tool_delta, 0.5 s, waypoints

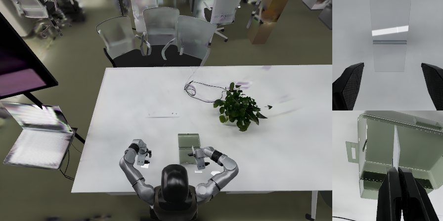R 184 1101 355, -4 97 23, -98 1 -20, 1. L -170 1137 364, 0 100 0, -99 0 14, 66. Camera 1192, -1 83 55, 100 2 0

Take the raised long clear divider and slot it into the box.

R500505500505500523499 L500500500500500500501
